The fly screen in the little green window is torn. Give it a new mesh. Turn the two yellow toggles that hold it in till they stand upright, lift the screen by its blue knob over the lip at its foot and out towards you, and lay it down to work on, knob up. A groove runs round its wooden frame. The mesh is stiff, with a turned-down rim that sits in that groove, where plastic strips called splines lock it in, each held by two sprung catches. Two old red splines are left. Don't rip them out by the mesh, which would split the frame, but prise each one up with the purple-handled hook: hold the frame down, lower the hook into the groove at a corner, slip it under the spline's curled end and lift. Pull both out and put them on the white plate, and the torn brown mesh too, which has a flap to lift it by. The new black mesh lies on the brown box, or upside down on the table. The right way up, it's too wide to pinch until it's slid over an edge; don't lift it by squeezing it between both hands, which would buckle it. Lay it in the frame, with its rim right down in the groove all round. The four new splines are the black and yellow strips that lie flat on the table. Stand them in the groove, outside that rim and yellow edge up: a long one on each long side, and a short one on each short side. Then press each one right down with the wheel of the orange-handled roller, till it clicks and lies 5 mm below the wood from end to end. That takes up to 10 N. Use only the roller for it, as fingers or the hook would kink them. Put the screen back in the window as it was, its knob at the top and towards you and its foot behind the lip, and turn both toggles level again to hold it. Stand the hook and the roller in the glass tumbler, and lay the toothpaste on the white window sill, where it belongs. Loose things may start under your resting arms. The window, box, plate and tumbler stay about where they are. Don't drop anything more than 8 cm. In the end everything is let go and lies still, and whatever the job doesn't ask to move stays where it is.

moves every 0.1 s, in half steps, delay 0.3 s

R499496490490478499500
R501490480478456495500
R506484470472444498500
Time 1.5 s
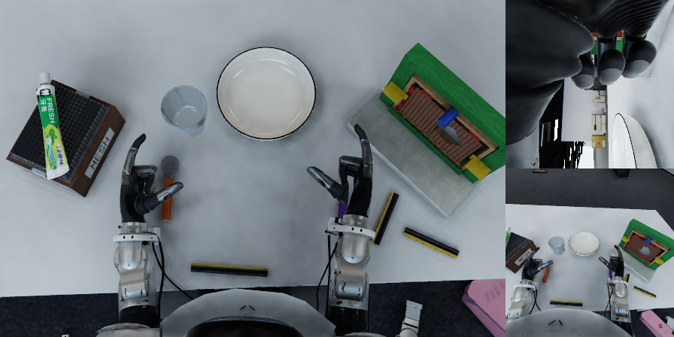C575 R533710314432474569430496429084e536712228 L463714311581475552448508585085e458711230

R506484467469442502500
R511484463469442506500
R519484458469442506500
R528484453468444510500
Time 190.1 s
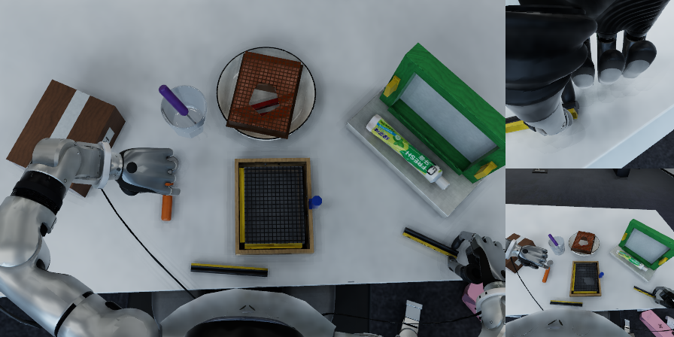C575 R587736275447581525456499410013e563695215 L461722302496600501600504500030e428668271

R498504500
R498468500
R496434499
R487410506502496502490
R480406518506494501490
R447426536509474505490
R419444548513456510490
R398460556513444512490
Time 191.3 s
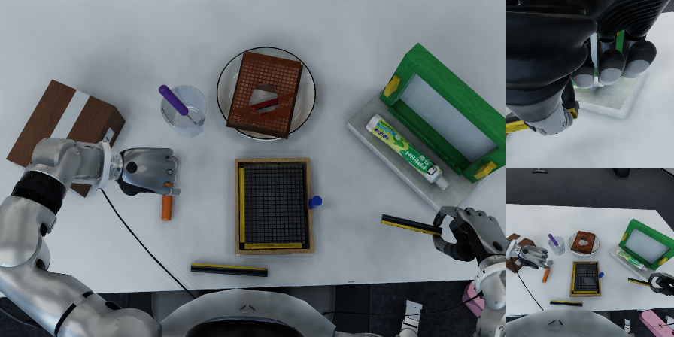C575 R570716286437577511487503401013e566694219 L461722302496600501600504500030e428668271

R373482534519424492490
R373486528522422487490
R378492523520422484490
R391498514523424477490
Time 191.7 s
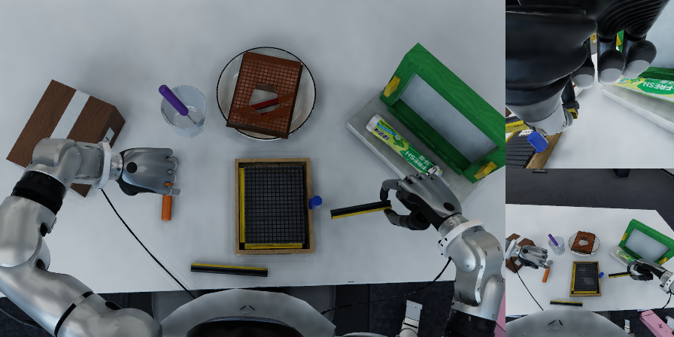C575 R548711295436577493529515405013e568696231 L461722302496600501600504500030e428668271

R400500507526424469490
R411502501529426463490
R415502501531426464490
R423506500531428462490
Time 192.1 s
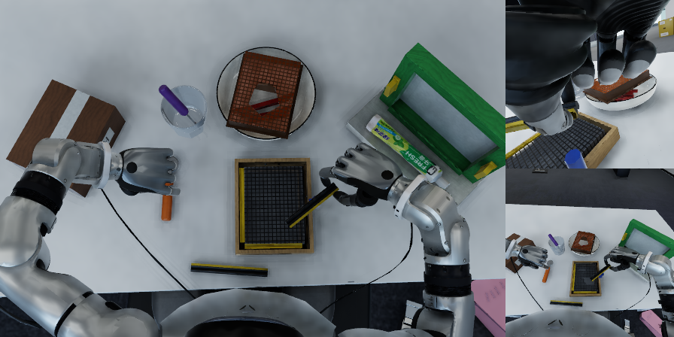C575 R528708299454586479570521432013e566696248 L461722302496600501600504500030e428668271

R431506501532430458490
R445508503534434452490
R453508506539438449490
R463510509541442447490
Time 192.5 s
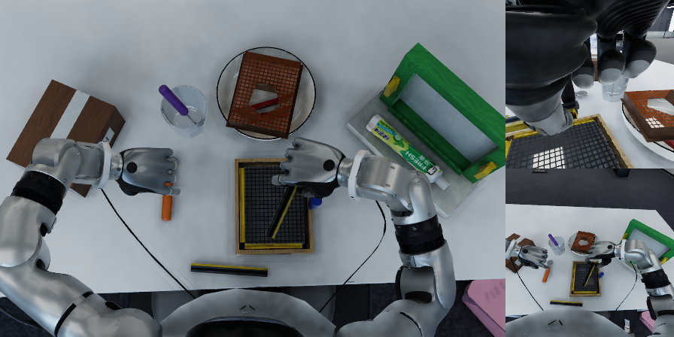C575 R513708300484597484596511473013e560692263 L461722302496600501600504500030e428668271

R468510512543442447490
R475510519543444445490
R481510526546446443490
R486512532548454440490
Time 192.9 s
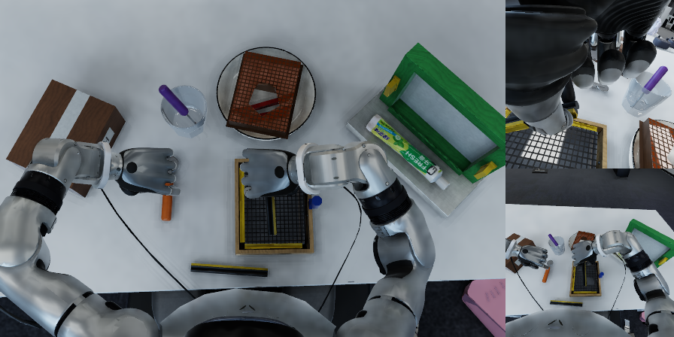C575 R505709301516598509598483510013e552687274 L461722302496600501600504500030e428668271

R491512537550458438490
R497510542553462436490e453464524
R500508546555462436490e455464518
R500512546557462437490
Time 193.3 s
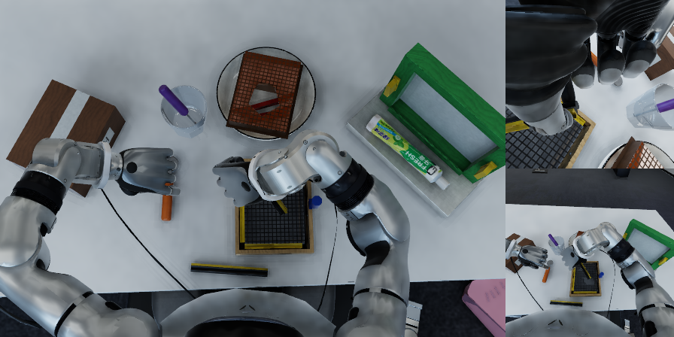C575 R502712305540581542580446528013e542681280 L461722302496600501600504500030e428668271

R497514542557460437490
R499524536540474457490
R500534530523486479490e488494502
R499524520511496493490e498488504
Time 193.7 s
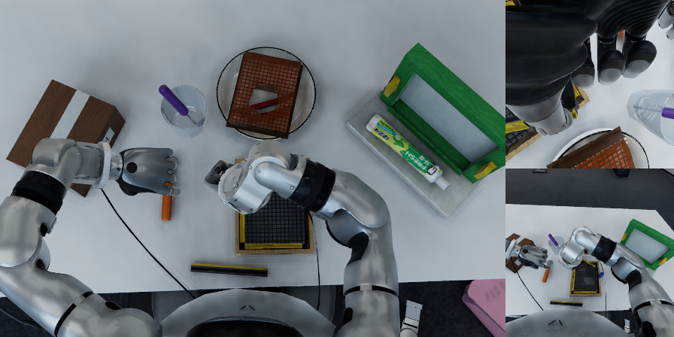C575 R501715311550547573547415523013e535678283 L461722302496600501600504500030e428668271

R494506513508498499490
R491494509506498501490
R493490509506498501490
R493490507
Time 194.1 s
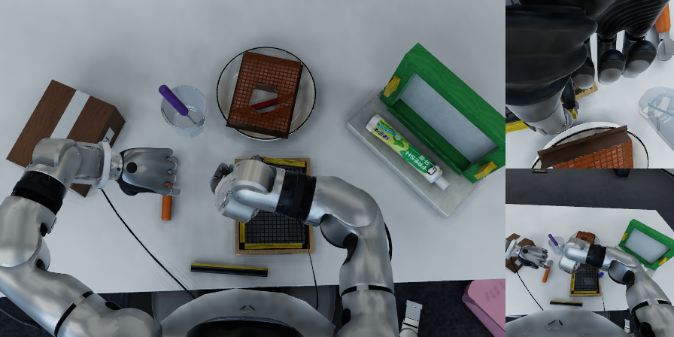C575 R502721313550537578537409519013e533679283 L461722302496600501600504500030e428668271

R493490507
R495490507
R495492505
R498496502
